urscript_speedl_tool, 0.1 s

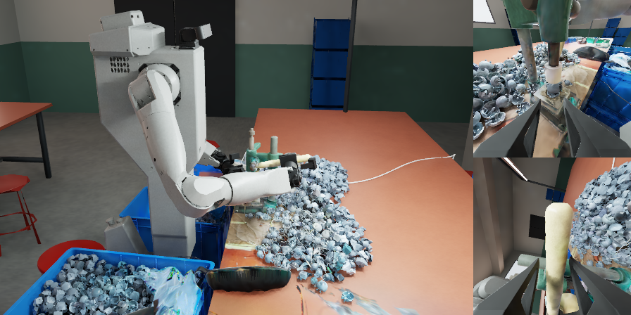R 218 637 1714, 10 0 100, 22 97 -3, 51. L 27 798 1862, 52 19 -83, -85 0 -53, 38. Camera 899, 0 34 94, 100 0 0

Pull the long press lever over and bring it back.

speedl(in_tool([-0.004, -0.011, -0.125, 0.00, 0.00, 0.00]), a=5) # right
rq_move(108) # right
speedl(in_tool([0.000, 0.000, 0.000, 0.00, 0.00, 0.00]), a=5) # left
rq_move(143) # left
